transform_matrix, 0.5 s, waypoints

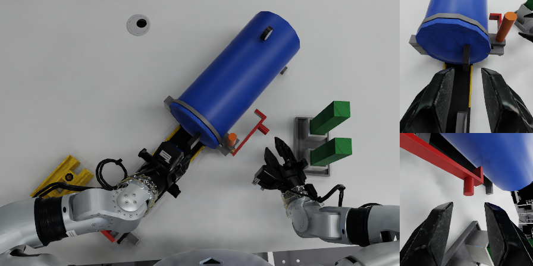R 264 -148 80, 88 22 -41, 47 -43 77, 32. L 243 43 164, 59 -48 -65, -64 -77 0, 27. Camera 123 12 839, 23 -1 -97, -4 -100 0
right matrix: 0.008 0.470 0.883 0.264 0.873 -0.433 0.223 -0.148 0.487 0.769 -0.414 0.080; gripper: 0.032
left matrix: 0.500 -0.635 0.588 0.243 -0.410 -0.772 -0.485 0.043 0.762 0.001 -0.647 0.164; gripper: 0.027

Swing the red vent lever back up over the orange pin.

right matrix: 0.010 0.478 0.878 0.303 0.873 -0.432 0.225 -0.140 0.487 0.765 -0.422 0.061; gripper: 0.033
left matrix: 0.500 -0.635 0.589 0.243 -0.411 -0.773 -0.484 0.043 0.762 0.000 -0.647 0.163; gripper: 0.028
